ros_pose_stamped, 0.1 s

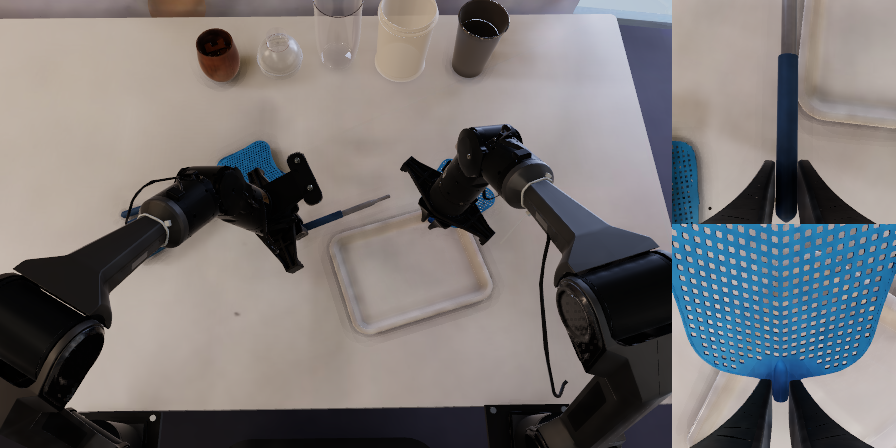R 330 -166 66, 0 15 -99, -71 -70 -11, 8. L 310 46 78, 14 -39 -91, -93 -37 2, 13. Camera 2 -7 858, 38 -1 -93, -1 -100 0
right_pose: {position: {x: 0.3304, y: -0.1659, z: 0.0656}, orientation: {x: -0.921, y: 0.382, z: 0.027, w: 0.069}}
right_gripper: {position: 0.0082}
left_pose: {position: {x: 0.3100, y: 0.0463, z: 0.0781}, orientation: {x: 0.810, y: -0.546, z: 0.170, w: 0.128}}
left_gripper: {position: 0.0134}

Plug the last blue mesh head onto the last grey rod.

right_pose: {position: {x: 0.3749, y: -0.1471, z: 0.0782}, orientation: {x: -0.848, y: 0.522, z: 0.019, w: 0.093}}
right_gripper: {position: 0.0000}
left_pose: {position: {x: 0.3168, y: 0.0320, z: 0.0796}, orientation: {x: 0.812, y: -0.544, z: 0.170, w: 0.127}}
left_gripper: {position: 0.0000}
